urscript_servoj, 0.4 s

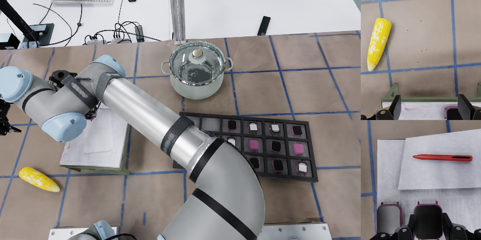R joints 140 -39 43 -103 -102 54, 501 334 184, 24 -2 -97, -9 -100 0, 38. L joints -57 -84 -106 -80 90 -53, 446 494 272, -1 0 -100, 100 -9 -1, 74. Camera 178 -25 813, 41 4 -91, -2 -100 -5
servoj([2.4395, -0.6779, 0.7423, -1.7912, -1.7774, 0.9482]) # right
rq_move(145) # right
servoj([-1.0009, -1.4707, -1.8470, -1.3910, 1.5656, -0.9227]) # left
rq_move(39) # left

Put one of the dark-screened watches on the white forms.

servoj([2.4441, -0.6677, 0.7303, -1.7866, -1.7793, 0.9518]) # right
rq_move(199) # right
rq_move(40) # left
